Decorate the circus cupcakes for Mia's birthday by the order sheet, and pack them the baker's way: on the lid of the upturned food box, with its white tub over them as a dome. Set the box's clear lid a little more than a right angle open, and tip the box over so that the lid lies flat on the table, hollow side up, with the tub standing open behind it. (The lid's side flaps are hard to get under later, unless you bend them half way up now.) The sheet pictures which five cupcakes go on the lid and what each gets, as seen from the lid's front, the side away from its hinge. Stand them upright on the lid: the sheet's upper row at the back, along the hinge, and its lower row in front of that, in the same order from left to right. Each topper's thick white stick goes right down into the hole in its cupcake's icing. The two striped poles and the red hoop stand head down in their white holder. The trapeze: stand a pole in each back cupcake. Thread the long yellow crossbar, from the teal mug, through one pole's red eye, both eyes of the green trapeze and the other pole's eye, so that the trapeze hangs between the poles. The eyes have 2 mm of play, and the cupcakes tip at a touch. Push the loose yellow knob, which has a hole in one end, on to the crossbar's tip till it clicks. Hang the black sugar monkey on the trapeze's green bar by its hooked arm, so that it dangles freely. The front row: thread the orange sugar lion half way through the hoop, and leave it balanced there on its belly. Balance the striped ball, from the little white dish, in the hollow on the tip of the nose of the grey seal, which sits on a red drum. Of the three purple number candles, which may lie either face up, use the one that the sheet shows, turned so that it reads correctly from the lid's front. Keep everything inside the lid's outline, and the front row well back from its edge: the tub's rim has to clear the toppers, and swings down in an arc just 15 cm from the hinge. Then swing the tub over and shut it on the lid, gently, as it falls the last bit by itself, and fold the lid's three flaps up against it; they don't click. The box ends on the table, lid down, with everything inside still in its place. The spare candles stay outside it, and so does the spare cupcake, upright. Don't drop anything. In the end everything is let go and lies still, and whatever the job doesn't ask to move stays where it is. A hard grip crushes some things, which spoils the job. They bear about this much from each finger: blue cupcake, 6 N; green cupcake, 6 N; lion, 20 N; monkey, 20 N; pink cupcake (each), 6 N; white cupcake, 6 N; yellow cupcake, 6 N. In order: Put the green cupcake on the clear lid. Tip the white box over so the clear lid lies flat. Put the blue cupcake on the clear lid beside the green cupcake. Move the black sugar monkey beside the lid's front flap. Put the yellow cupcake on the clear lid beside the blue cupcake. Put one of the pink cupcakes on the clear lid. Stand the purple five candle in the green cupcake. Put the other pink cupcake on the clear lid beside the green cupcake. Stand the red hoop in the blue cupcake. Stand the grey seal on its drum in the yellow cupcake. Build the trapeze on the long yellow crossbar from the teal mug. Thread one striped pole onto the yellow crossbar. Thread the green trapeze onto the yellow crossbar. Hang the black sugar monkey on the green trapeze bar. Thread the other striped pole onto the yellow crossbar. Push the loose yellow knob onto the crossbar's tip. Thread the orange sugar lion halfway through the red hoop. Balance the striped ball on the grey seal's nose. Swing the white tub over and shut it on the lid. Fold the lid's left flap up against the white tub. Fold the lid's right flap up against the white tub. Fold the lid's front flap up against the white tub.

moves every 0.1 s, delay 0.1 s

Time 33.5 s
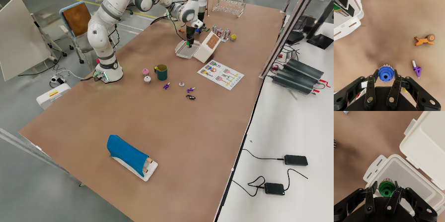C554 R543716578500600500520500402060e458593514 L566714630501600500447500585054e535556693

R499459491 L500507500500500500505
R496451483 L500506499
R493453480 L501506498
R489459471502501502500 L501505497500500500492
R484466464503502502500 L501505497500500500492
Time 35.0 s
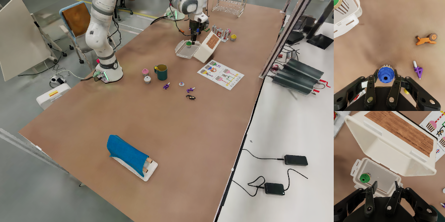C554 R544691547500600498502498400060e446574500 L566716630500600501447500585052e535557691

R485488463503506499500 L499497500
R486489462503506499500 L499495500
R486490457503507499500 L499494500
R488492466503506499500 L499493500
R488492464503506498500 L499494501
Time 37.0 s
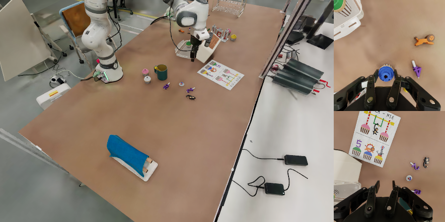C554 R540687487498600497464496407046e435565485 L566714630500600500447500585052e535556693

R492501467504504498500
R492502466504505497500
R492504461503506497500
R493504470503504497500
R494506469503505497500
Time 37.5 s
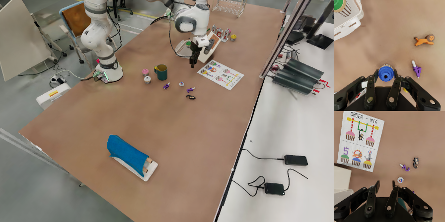C554 R539687472498600497456496410046e435565482 L566714630500600500447500585052e535556693

R495508468503505497500
R496510462503506497500
R497510470504505497500
R498513469504506497500
R499515468504506497500
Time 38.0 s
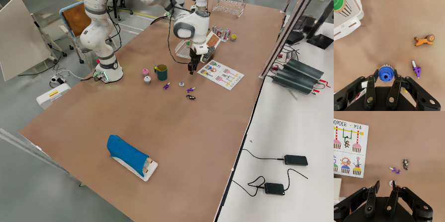C554 R537689458498600497447496415046e435565478 L566714630500600500447500585052e535556693

R501517463503507497500
R502514470503506497500
R504516469503507497500
R505519468503508497500
R505521466503509497500
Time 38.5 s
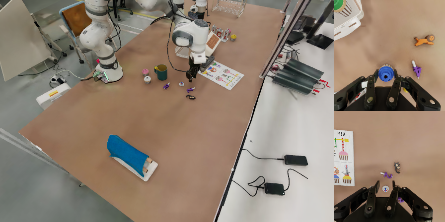C554 R535694445498600497439496421046e437567474 L566714630500600500447500585052e535556693

R505519471503508497500
R506520476502506497500
R506519482502503497500
R507519486502502497500
R506517488502501497500
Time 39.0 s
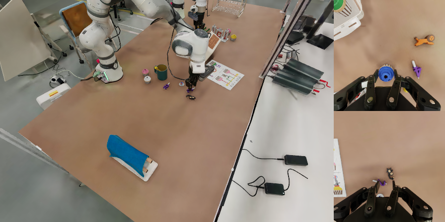C554 R534700434497600498433496426046e441571470 L566714630500600500447500585052e535556693

R506515489502500497500
R506512490502500497500
R505510491502499497500
R505509492502499496500
R505509492502498496500
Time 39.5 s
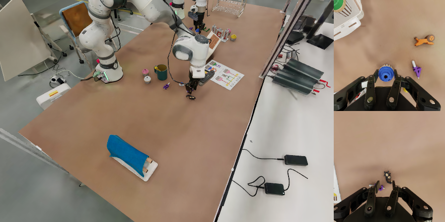C554 R535705430497600498432496427046e443574468 L566714630500600500447500585052e535556693

R504509492503498497500
R504508494503498497500
R504506496503498497500
R504504499503498497500
R505503501502498497500
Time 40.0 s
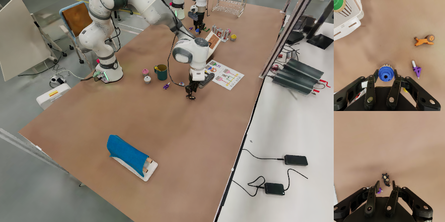C554 R535707428497600498432496427046e444575467 L566714630500600500447500585052e535556693

R505502501502498497500
R504502502502498497500
R503502501502499497500
R502502501
hold
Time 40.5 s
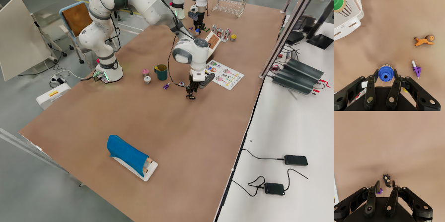C554 R536707428499600499432499426046e444575467 L566714630500600500447500585052e535556693

hold
R499500503
R499499503
R498499502
R498499501
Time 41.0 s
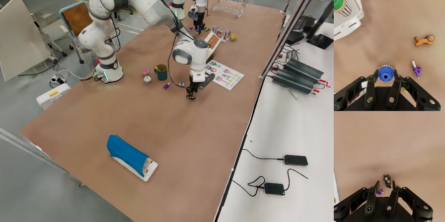C554 R536708428500600500433500426046e444576466 L566714630500600500447500585052e535556693

R497499500
R498499500
R498499500
R499498501
R499498501
R499508501 L501503500496500498508
R498516501 L501505499492500496508
R498521501 L500506500491500495505
R500523501 L499506504493500496500
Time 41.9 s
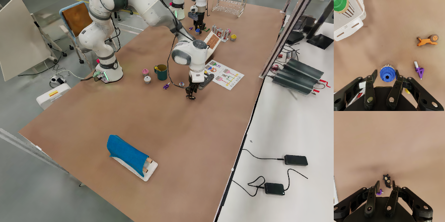C554 R535709428500600500433500426046e445576466 L567715629502600496447504585061e535556692

R502523500 L498503505496500497500
R503520499 L499500504
R504518499 L500499503
R504513499 L501499503
R504511499 L500499504499500499492
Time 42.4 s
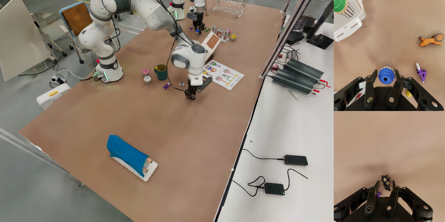C554 R534715429500600500433500426046e446578465 L566716629505600492447509584061e535557691

R505510498 L500499503500500500492
R505509498 L499498502500500500495
R505508498 L499498501
R505507498 L499495501
R505506498 L499492501
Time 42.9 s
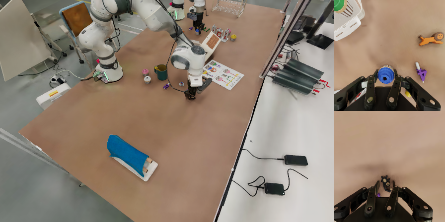C554 R534717429500600500433500426046e447579465 L566717630505600492447510584053e535557691

R505505498 L500492501
R505505498 L500493500
R505503498 L500494501
R504502498 L500496501
R503501499 L500496501
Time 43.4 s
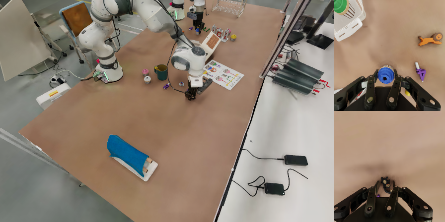C554 R535718428500600500433500426046e448580465 L566715630506599491447511584053e535556692

L500497501
L500497501
R498499501 L500498501
R498499501
R498499501
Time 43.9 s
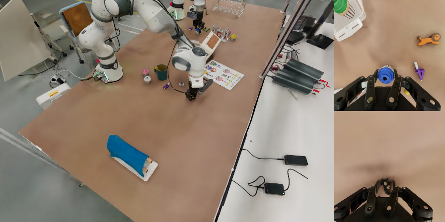C554 R536718428501600500433500426046e448581464 L566715630505600492447510584053e534556693

R498499501
R498499501
R498499500
R497499500
R497499500
R497499500500500501487 L499486497
R497499500500500501487 L498471494
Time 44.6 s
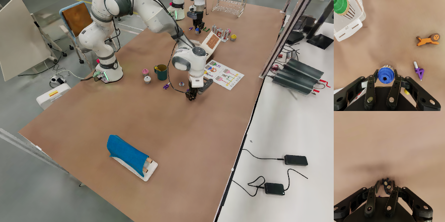C554 R536718428501600500433500426045e449581464 L566714630505600492447509584053e534555694

R497499500500500501490 L498470493
R498499500 L493466483
R498499500 L487467475
R498499500 L482467468
R498499499 L484476473
